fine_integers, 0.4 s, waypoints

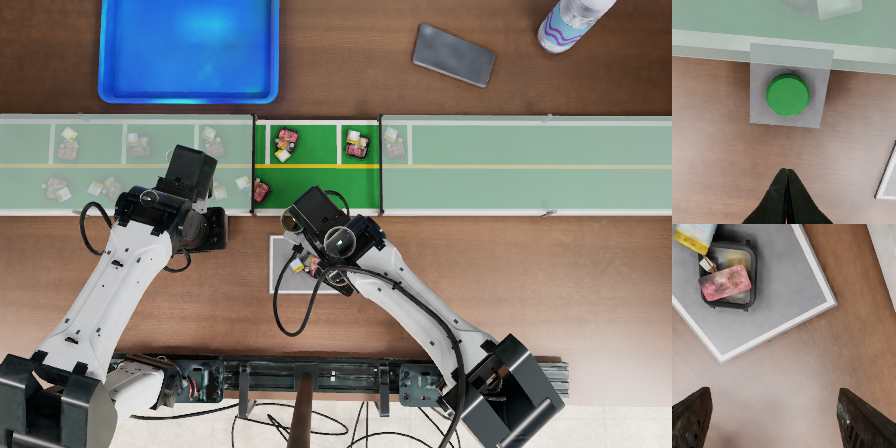R 210 -53 86, 0 -1 -100, 87 -49 0, 59. L 244 186 95, -1 0 -100, 9 -100 0, 0. Camera 157 -17 998, 12 -2 -99, 2 -100 2
21012,-5307,8623,27042,15878,-88,5948,24374,18572,9469,31342,1414,-179,0

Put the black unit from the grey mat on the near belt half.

19077,-1394,5764,27567,14918,-239,5998,24690,21171,9447,31391,299,-199,0
